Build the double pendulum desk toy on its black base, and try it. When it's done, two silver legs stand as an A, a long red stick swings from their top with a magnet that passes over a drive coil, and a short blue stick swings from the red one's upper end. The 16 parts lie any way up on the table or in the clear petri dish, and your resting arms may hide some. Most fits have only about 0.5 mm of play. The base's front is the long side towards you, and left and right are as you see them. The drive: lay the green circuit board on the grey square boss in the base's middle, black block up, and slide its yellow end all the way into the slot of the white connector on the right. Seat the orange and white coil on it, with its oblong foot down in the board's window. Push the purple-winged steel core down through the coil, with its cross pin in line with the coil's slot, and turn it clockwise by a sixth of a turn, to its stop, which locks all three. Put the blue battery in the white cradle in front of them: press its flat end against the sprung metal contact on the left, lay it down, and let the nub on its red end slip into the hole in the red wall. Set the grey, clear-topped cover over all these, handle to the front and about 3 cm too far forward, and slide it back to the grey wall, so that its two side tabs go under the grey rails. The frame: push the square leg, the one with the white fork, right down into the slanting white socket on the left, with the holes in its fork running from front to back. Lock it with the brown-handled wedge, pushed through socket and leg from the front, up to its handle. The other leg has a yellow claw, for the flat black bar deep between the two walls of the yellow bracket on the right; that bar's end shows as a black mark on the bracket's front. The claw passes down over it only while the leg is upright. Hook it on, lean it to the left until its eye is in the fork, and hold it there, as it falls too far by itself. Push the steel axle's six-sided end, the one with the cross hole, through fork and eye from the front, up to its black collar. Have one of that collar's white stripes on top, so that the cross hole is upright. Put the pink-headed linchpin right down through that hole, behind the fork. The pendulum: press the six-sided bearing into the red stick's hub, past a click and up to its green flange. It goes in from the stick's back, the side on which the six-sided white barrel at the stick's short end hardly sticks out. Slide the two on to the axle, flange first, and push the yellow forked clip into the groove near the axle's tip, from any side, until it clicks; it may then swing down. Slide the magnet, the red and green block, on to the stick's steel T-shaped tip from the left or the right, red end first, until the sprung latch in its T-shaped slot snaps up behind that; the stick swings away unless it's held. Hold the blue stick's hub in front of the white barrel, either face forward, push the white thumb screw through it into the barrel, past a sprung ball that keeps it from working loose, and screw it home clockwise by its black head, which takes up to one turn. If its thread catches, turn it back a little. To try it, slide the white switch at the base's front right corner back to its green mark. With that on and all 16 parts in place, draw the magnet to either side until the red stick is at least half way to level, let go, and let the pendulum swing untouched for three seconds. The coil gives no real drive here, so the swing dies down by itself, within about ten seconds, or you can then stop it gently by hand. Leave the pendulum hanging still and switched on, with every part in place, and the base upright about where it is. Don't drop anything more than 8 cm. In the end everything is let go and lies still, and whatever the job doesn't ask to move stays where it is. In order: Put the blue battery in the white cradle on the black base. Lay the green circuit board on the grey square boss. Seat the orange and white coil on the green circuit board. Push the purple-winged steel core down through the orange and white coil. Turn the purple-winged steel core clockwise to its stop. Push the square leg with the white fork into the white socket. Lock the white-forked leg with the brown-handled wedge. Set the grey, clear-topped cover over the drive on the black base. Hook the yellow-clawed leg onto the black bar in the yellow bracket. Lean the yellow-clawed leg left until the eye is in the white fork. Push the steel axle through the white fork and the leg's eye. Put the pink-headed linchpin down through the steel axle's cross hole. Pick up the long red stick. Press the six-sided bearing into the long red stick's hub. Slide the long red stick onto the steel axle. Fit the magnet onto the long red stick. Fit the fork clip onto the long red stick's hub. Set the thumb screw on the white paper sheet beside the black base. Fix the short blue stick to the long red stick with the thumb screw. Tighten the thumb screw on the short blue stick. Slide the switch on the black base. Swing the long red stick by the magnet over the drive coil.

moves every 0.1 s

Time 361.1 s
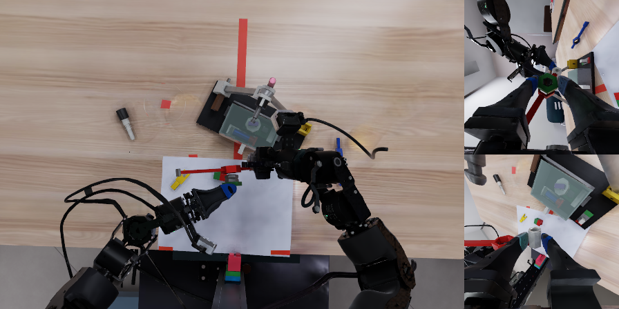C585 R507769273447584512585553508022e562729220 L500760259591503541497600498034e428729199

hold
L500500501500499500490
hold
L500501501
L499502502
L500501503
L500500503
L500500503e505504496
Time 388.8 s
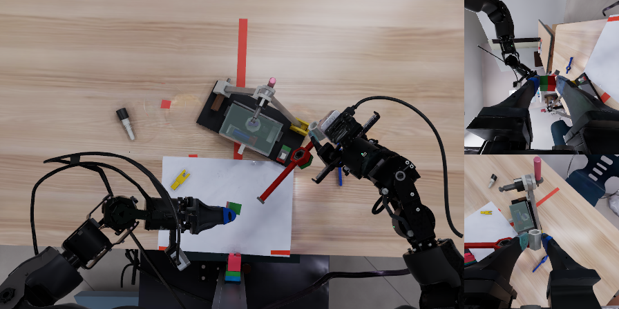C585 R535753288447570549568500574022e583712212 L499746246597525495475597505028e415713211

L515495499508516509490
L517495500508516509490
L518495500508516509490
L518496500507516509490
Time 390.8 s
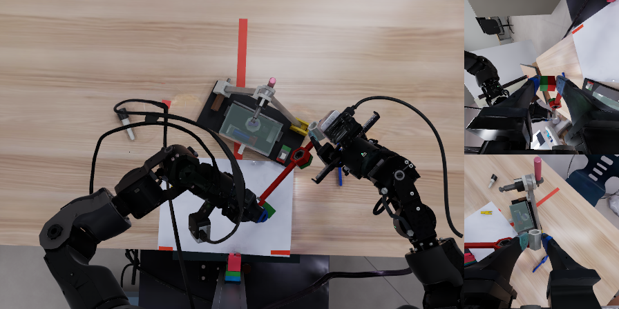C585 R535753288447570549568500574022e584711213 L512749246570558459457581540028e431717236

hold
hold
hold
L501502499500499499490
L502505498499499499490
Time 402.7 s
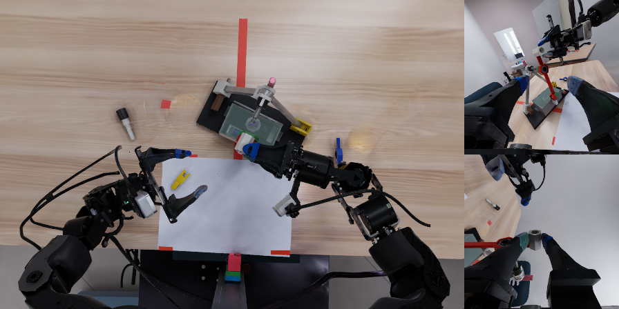C585 R500740276404501526500400503022e574722217 L482750266592480534539535415069e421721214

R501499506503500500490 L497500500490495496500
R499498502 L494499504487492494500
R499498502 L496500500491495496500
R499498502 L497500500491495496500
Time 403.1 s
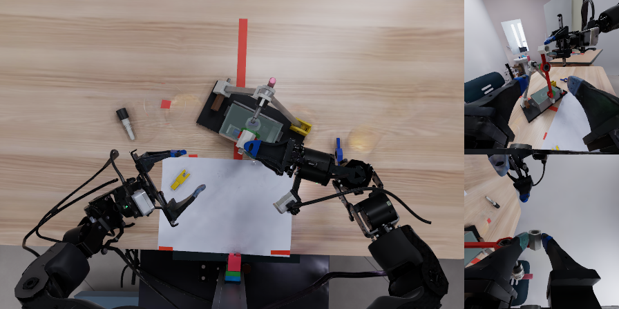C585 R501740277404501526500400503022e573722217 L480750268587481545549520415069e420720211

R499498501 L495499503488492495500
R500498501 L497499500491495496500
L498499499492496496500
L496499502491494495500
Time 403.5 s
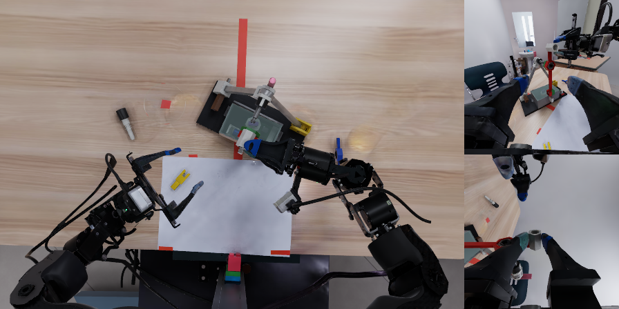C585 R501739277404500526500400502022e573722218 L478750269581483556557506418069e418719209

L498500500494497497500
hold
hold
hold
hold
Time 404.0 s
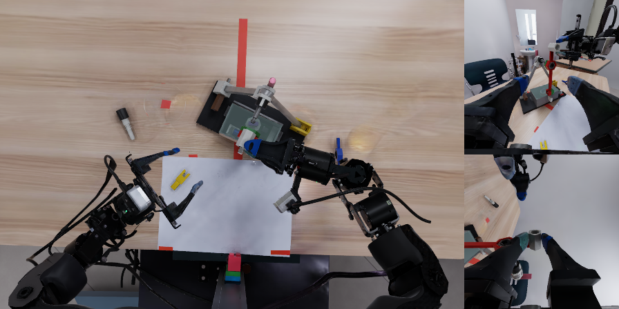C585 R501739277404500526500400502022e573722218 L478750269580483557558502419069e418719208

hold
hold
R500498502
R500497505501501500490
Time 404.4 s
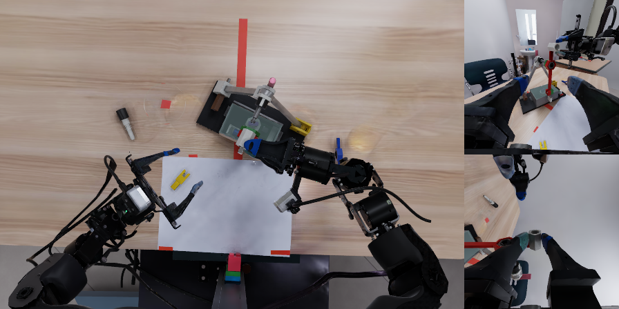C585 R500739278404500526500400501022e573722218 L478750269580483557558502419069e418719208

R500497507502501500490
R500498506
R501499504
hold
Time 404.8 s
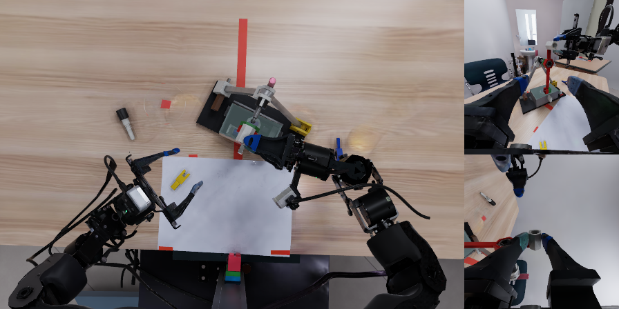C585 R500738280404499527501400500022e573722219 L478750269580483557558502419069e418719208

hold
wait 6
R500502501
R501501502
R501499502
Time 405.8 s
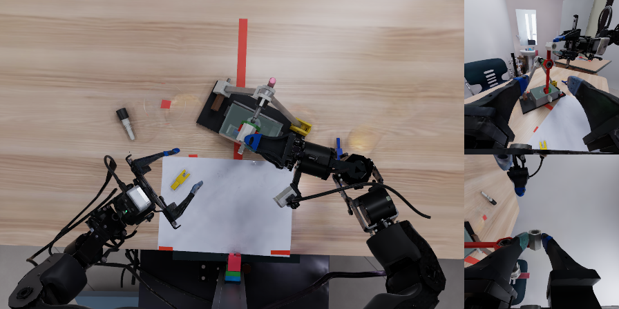C585 R501739280404500527500400500022e572722219 L478750269580483557558502419069e418719208

R501499503
R501499503
R501499503
R501498503
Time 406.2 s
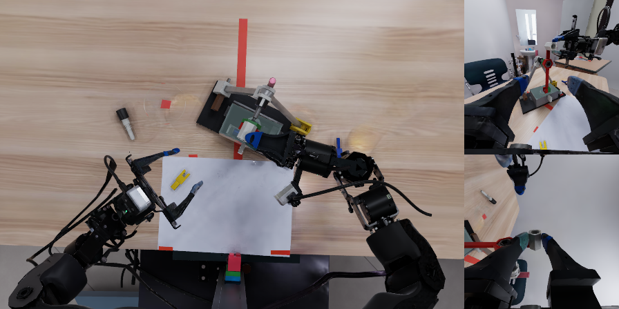C585 R501739281404500527500400500022e572722220 L478750269580483557558502419069e418719208

R502499505
R503499507
R503499506
R503499506
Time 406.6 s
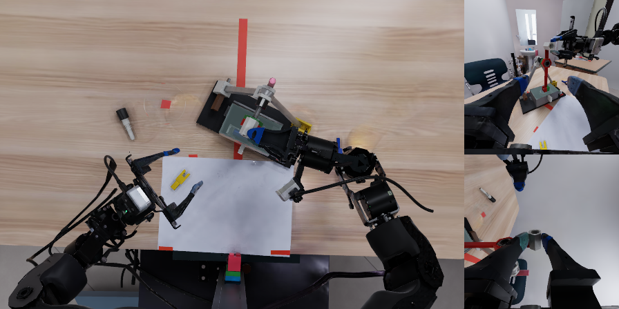C585 R502739283404500527500400500022e571722221 L478750269580483557558502419069e418719208

R503499506
R503499505
R503499505
R503499506
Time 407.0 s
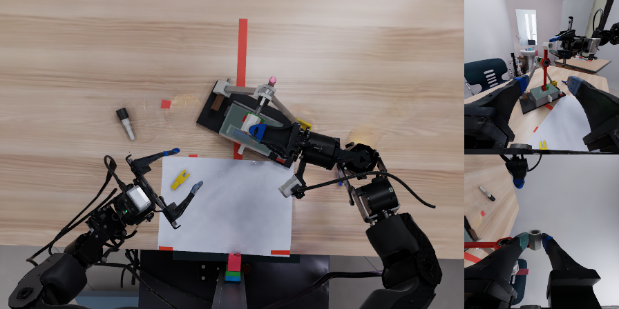C585 R503739285404500527500400500022e571722222 L478750269580483557558502419069e418719208

R502499505
R503499506
R503499506
R503499506
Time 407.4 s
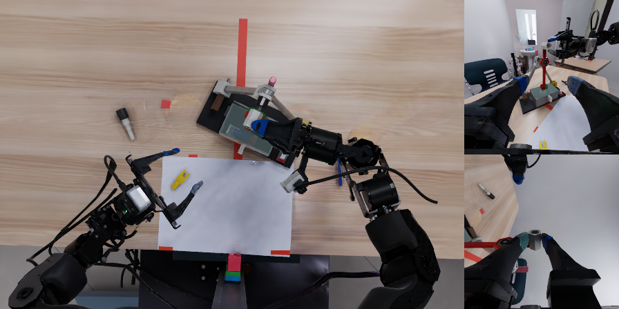C585 R504738286404500527500400500022e570721224 L478750269580483557558502419069e418719208

R503499506
R503499506
R502499505
R501499503
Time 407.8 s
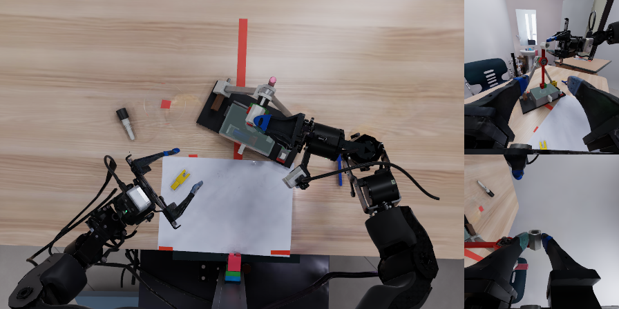C585 R505739288404500527500400500022e569721225 L478750269580483557558502419069e418719208

hold
hold
hold
R501499501
R501499502
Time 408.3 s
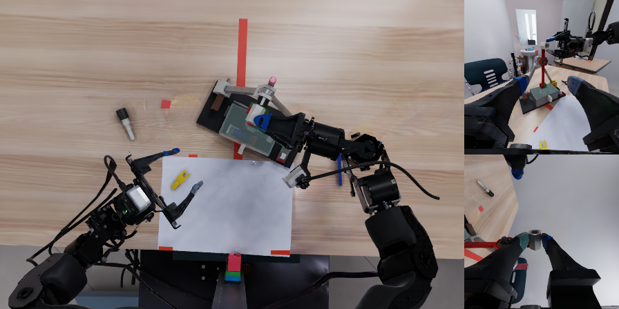C585 R505738289404500527500400500022e569721225 L478750269580483557558502419069e418719208

R501499503
R502499503
R501499502
hold
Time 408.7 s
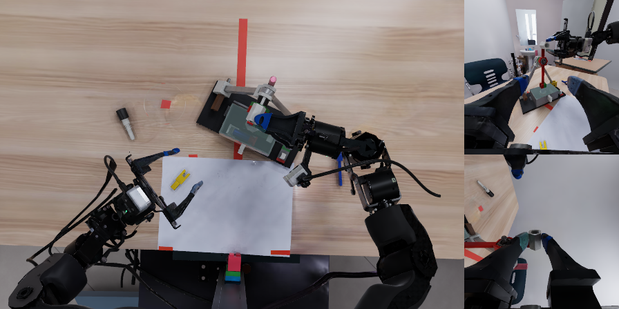C585 R505738289404500526500400500022e569721226 L478750269580483557558502419069e418719208

hold
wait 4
L494513495497498504479
L489527491494496508479
L491522492495497506488
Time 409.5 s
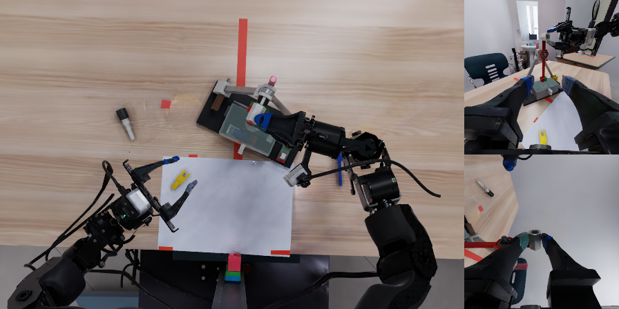C585 R505738289404500526500400500022e569721226 L476756267579490560560501420050e418719206

L490523492494497506500
L487529491493496508500
L485536487491496510500
L491523491494498506500
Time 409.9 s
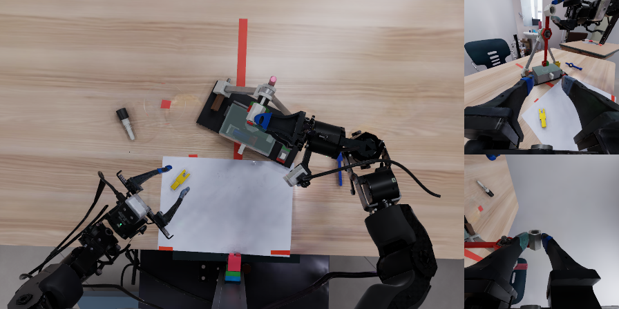C585 R505738289404500526500400500022e569721226 L472766264577504564564500423049e417719204

L491522492495497506500
L488528490493496508500
L486536487491496510500
L493522491495498505500
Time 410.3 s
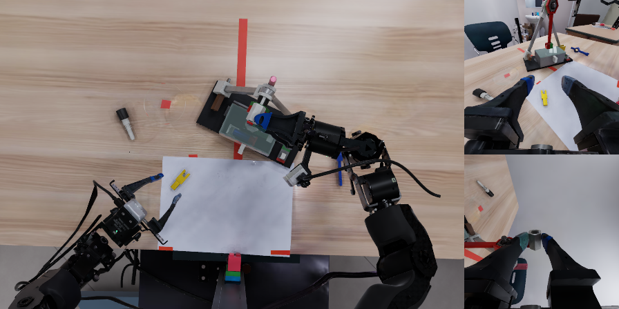C585 R505738289404500526500400500022e569721226 L466776260572518567568501426049e418719203

L493522492495497505500
L491527491493496507500
L491529488493497507500
L493522491495498505500
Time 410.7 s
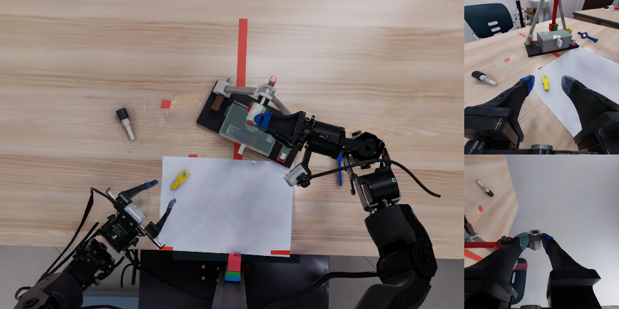C585 R505738289404500526500400500022e569721226 L463785257568528568571501429049e419720202

L497513494497498503500
L498511495497498503500
L498512495497499503500
L498512495497499502500
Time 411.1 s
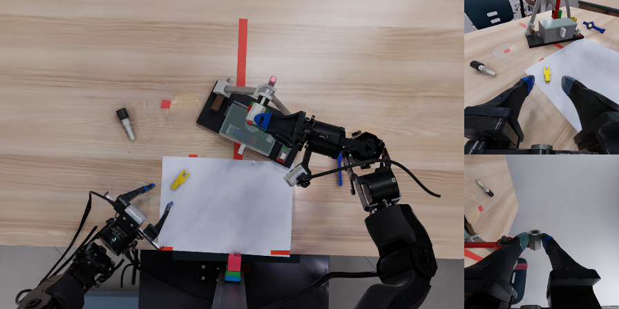C585 R505738289404500526500400500022e569721226 L460790256564535568573501431049e420721202

L499510496498499502500
L500509496498499502500
L500509496
L499509496498499501500
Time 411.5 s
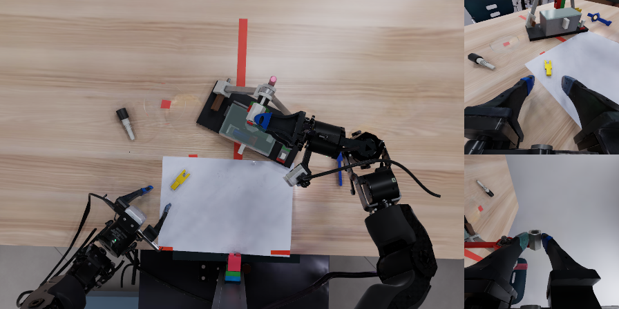C585 R505738289404500526500400500022e569721226 L459793255562538568574502432049e421722202

L499508496498499502500
L501505497
L502503498
L503502499
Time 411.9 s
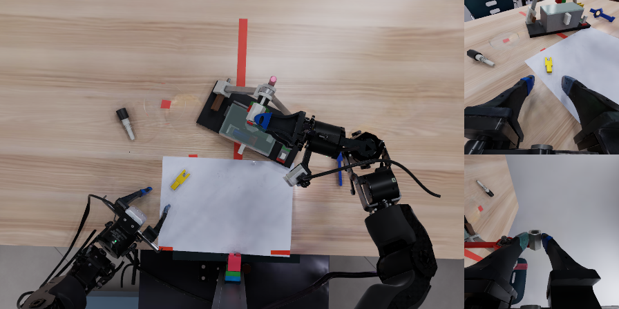C585 R505738289404500526500400500022e569721226 L458795254561540568574502433049e421723201

L502502499
L503501499
L503501499
L502501499
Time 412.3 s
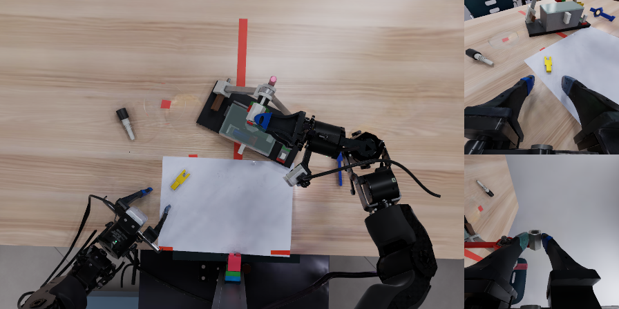C585 R505738289404500526500400500022e569721226 L458795254561540568574502433049e421723201

hold
hold
hold
hold
L506504506500499500472
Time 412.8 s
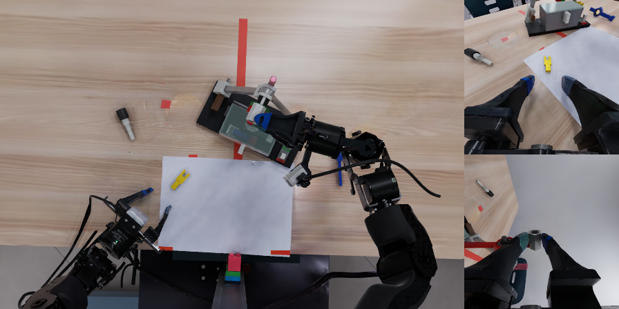C585 R505738289404500526500400500022e569721226 L459795253561540568574502433049e421723201

L511507510500498499472
L511505510500498499485
L507505509
L505505509
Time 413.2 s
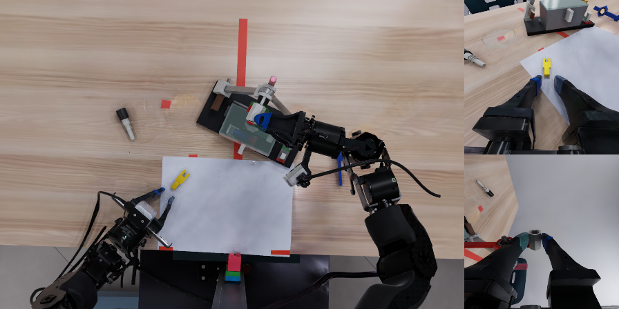C585 R505738289404500526500400500022e569721226 L463798257560540569576501435022e425726203

L507504509
L505503506
L504502505
L504503505
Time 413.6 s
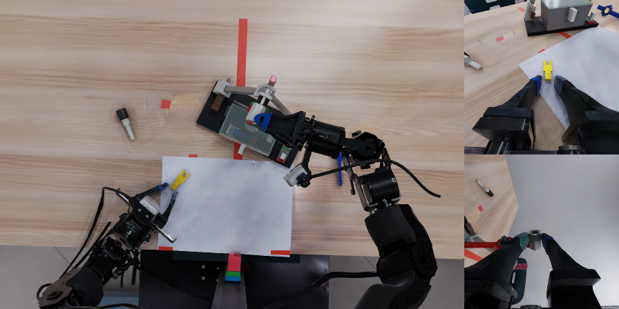C585 R505738289404500526500400500022e569721226 L464799259559540570576501435022e426728204

L505503506
L505503505
L503502503500500500478
L501502501499501500478
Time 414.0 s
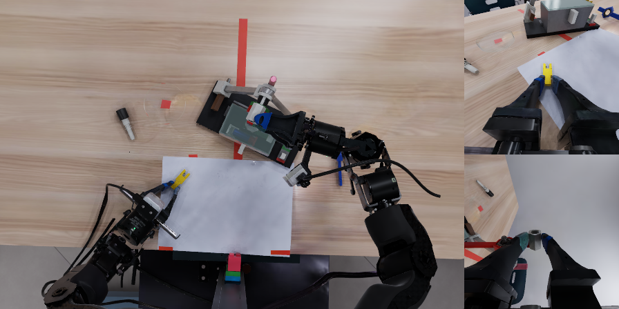C585 R505738289404500526500400500022e569721226 L466800261559539570576501435012e428729205

L500501500499501500489
L499502500499500501489
L499502499499500501489
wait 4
L500488501502502502490
L502474502504504502490
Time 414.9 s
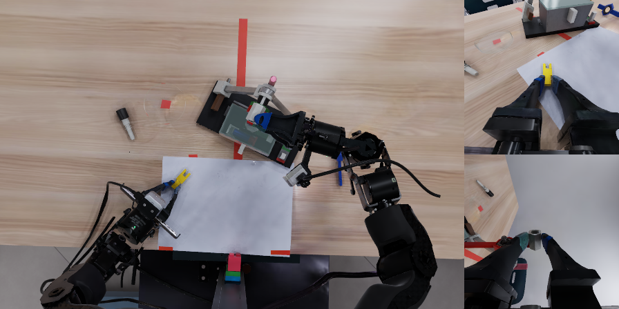C585 R505738289404500526500400500022e569721226 L467798261560541569575502433011e426728205

L506470505509508502490
L509474509513511504490
L510478512514512504490
L509478513515512504490
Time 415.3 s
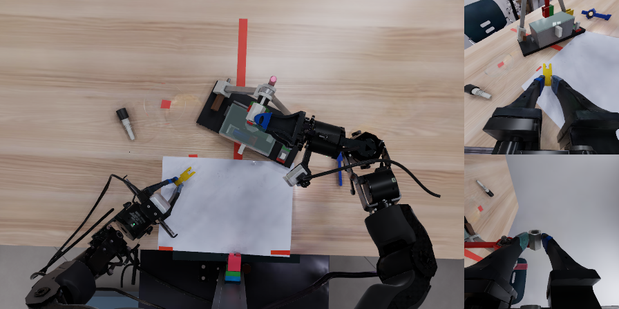C585 R505738289404500526500400500022e569721226 L470790263567537564562518424011e422724207

L509479512515512505490
L509479511515513505490
L509479512515513504490
L509479512514513504490
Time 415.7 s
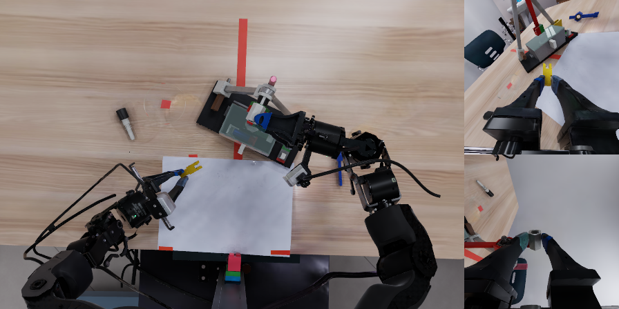C585 R505738289404500526500400500022e569721226 L473785266574533558547536419011e421722210

L509479511514513504490
L509479511515513504490
L510479510515513504490
L510479510514513504490
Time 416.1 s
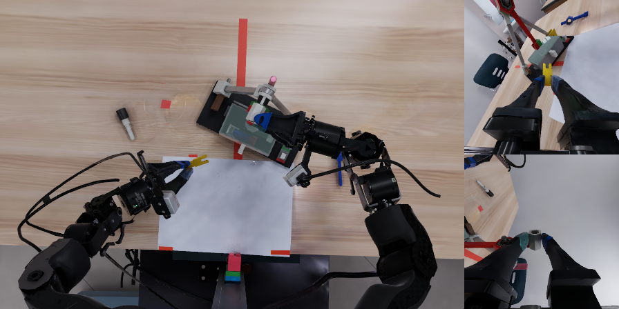C585 R505738289404500526500400500022e568721226 L477779271582530549525557422011e421720215

L509479509514514504490
L509479509514514504490
L509480509514513504490
L510479509514514504490
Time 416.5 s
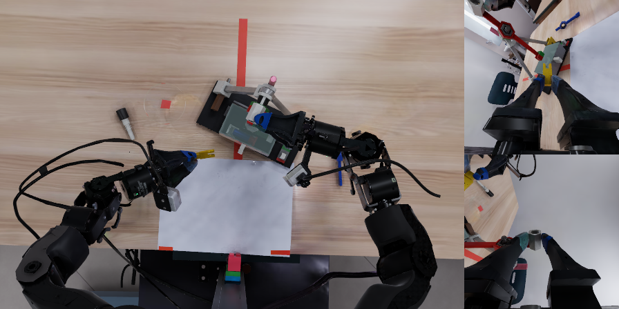C585 R505738289404500526500400500022e568721226 L480773274587531538505572431011e420718219

L510480508513514505490
L510480508513514505490e502497508
L510480507513514504490e502498508
L510478510513513503490
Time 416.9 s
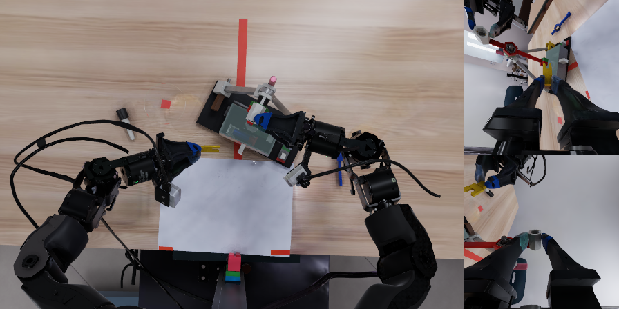C585 R505738289404500526500400500022e568721226 L482767278590534528485583446011e421716223

L513478509514514504490
L513480508513515504490
L514481506512515504490
L513481507513515504490
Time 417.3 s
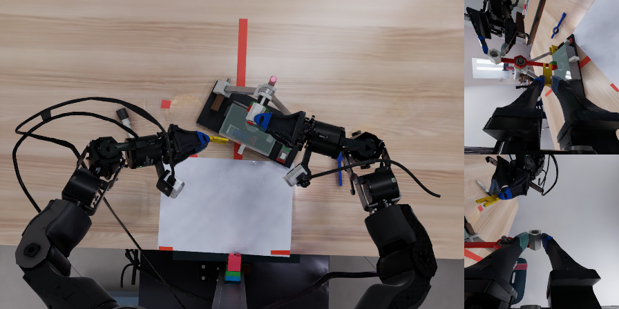C585 R505738289404500526500400500022e568721226 L486761282591538518469589466011e422714228

L511481506513515505490
L511482506512515505490
L511482506512515505490
L511482506512514505490e509498512
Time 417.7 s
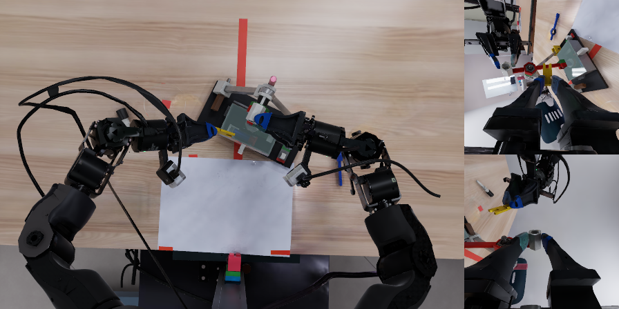C585 R505738289404500526500400500022e568721226 L490755285589545508456589490011e425711234

L511482506512515505490e510498512
L512480507512514504490
L511481508512514505490
L510483507512514505490
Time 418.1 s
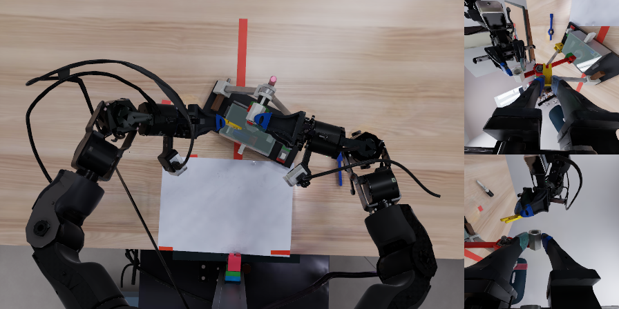C585 R505738289404500526500400500022e568721226 L493748289585552501448584514012e429709239

L508489506508510504490
L506494504503506502490
L504497503501505501490
L505497502501504501490
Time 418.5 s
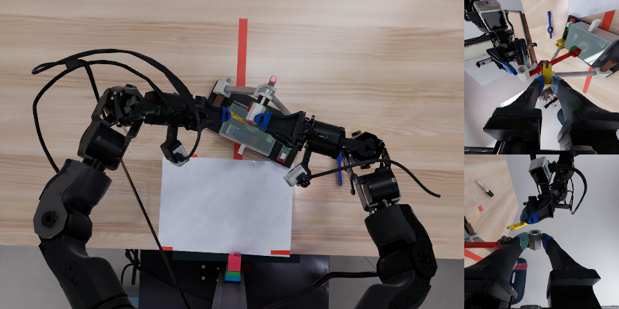C585 R505738289404500526500400500022e568721226 L496746292584554500447582523012e432707243

L505497503501504501490
L505497502501504501490
L503497501501503501490
L501499498500503501490
